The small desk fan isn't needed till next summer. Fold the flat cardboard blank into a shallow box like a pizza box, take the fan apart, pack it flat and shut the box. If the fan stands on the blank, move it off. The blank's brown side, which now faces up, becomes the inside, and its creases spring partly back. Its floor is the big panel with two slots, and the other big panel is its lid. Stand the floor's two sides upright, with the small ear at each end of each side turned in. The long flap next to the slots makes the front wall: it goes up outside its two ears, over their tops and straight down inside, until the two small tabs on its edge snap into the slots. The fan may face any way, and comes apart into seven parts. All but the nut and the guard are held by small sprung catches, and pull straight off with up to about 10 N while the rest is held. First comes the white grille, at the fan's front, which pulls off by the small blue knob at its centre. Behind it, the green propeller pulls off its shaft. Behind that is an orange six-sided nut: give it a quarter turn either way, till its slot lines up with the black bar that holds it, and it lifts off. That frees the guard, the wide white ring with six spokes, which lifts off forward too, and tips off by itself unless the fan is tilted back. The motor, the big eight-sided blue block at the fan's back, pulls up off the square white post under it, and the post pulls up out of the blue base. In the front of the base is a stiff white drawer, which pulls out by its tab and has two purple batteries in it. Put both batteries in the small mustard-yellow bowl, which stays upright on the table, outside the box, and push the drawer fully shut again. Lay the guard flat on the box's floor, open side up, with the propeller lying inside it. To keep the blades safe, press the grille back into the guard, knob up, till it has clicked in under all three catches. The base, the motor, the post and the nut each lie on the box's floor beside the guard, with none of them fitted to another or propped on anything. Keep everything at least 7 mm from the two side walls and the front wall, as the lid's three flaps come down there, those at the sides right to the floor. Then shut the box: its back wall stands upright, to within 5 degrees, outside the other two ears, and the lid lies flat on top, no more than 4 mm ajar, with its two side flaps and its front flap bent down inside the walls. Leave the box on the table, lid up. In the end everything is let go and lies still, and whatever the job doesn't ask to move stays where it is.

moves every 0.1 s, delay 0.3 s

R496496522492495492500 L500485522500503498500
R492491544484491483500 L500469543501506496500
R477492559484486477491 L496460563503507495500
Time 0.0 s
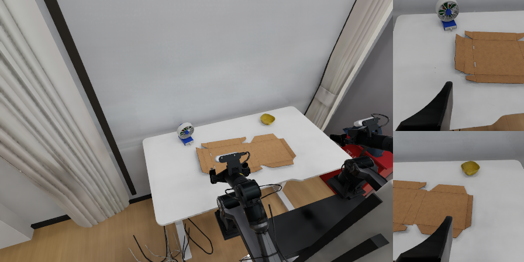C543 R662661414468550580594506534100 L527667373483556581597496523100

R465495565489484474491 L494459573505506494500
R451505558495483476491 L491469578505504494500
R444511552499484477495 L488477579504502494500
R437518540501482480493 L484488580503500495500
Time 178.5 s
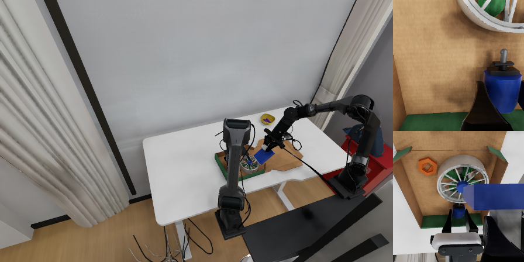C543 R589701427459589480534494406021 L547736420509600502532499405041

hold
R500497500498500506490 L500482500
R500493500497501513490 L500464500
R501492499496501517490 L502452501500498500500
R501492500496501519490 L502448502500497500500
R501492501496501519490 L508460502498479496505
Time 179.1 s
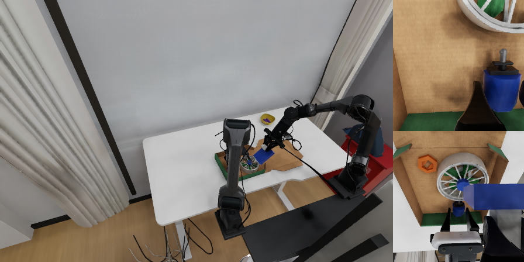C543 R589700427456587478535494406021 L548734420510600502532499405044

R501492501496502520490 L512471501496463492505
R501495499497501513490 L517481500494451489506
R501497497498500507490 L521483501493446488505
R502499496498499502490 L522484502492445487507
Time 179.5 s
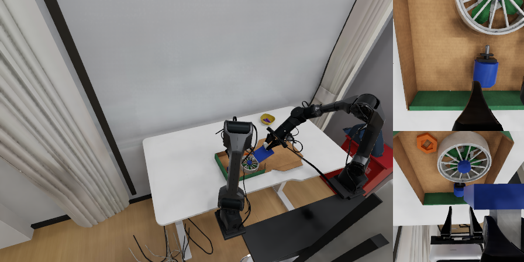C543 R589697427438575476534497406021 L549720420511599502542497409048

R503501496 L522484502491445487505
R503502496 L522484501489445486506
R503502496 L521484501488446486505
R503502496 L521484500486446485507
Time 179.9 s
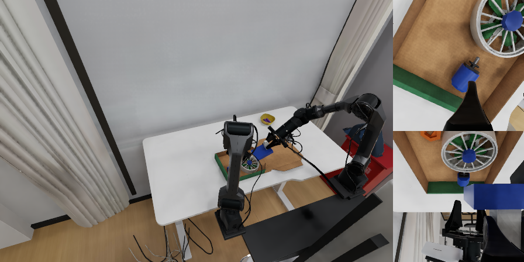C543 R588696428432569476533500406021 L555716420521598504584484448056

R502502497 L521484500485447485505
R501501499 L520483501483447485506
L520482501482448484505
L520482501481449484507
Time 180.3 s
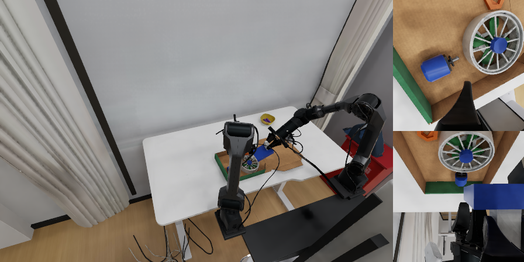C543 R589696427432569474534498406021 L562712421532595507594468508064

L520481501480449483505
L519481501479450483506
L518480502478451482500
L518480502477452481507
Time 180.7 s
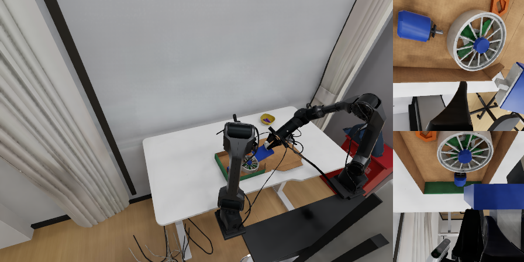C543 R589696427432568474534498406021 L569708422541591511567462564073

L518479502476452481505
L518479502474453480507
L517478502473454480505
L511484501482469486500
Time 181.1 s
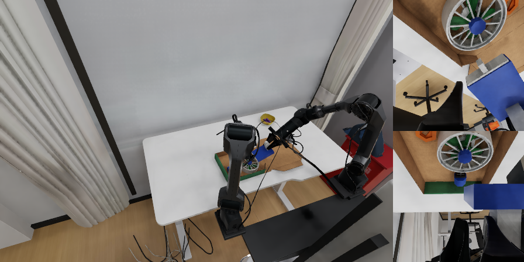C543 R589696427432568474534498406021 L575703423550585515515474595081

L506490500490484492500
L502494499497494497500
L501495499499498498500
L501496499
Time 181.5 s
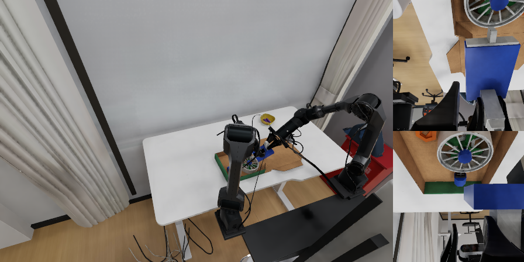C543 R589696427432568474534498406021 L579698424557580519469499595086

L501496499
L501497499
L500497499
hold
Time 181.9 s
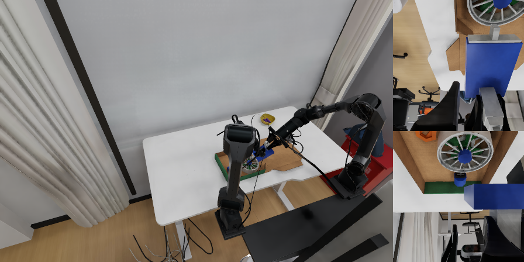C543 R589696427432568474534498406021 L580697424558580519467501594086

hold
hold
hold
hold
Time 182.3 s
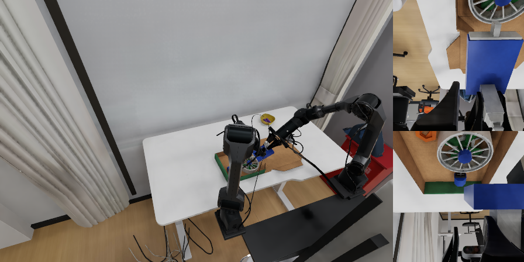C543 R589696427432568474534498406021 L580696423558579519467502594086

L507509504499500502500
L514517506498500503500
L517521508
L516522510
L515520511
L515519511
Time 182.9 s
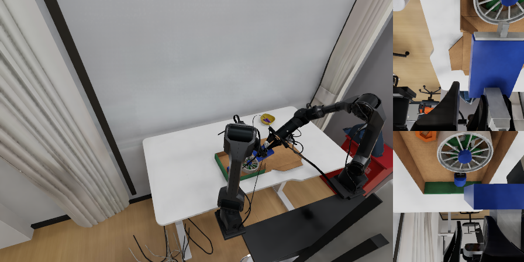C543 R589696427432568474534498406021 L582699423558580517467504594086

L511513510
L507508508
L504504507
L503502506
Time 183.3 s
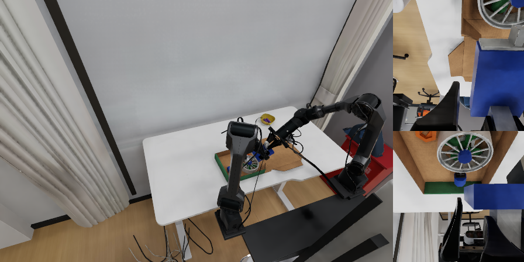C543 R589696427432568474534498406021 L587706425556581516466505594086

L502502505502501501481
L502502505502501501481
L502502505502501501491
L502501504
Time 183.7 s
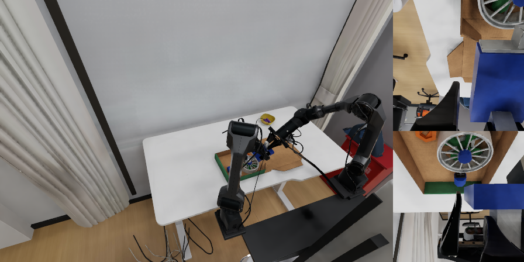C543 R589696427432568474534498406021 L587707425557581517466505594082

L501501503
hold
L500500500500500500482
L500500500500500500482
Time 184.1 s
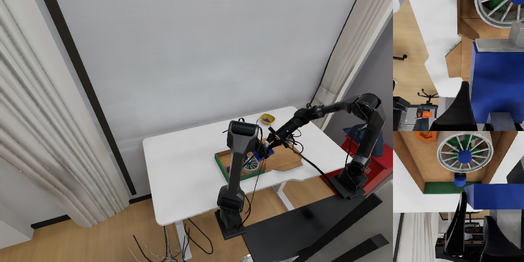C543 R589696427432568474534498406021 L588707426556581517466503594068

L499500500500499500487
L499500500500500500487
L500500500500500500488
hold
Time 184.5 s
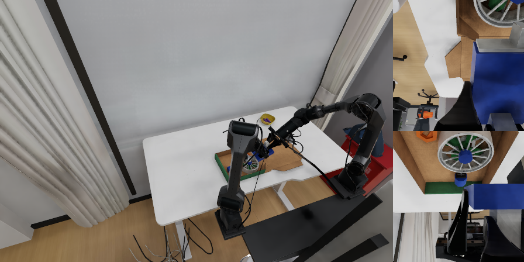C543 R589696427432568474534498406021 L588707426556581517467503594064

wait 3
L501504501
L503508501
L505511502
L506513501
R499498499 L506515501
R498496498 L507517500500501499490
R497494497 L507518500
R496493496 L506519499500501499490
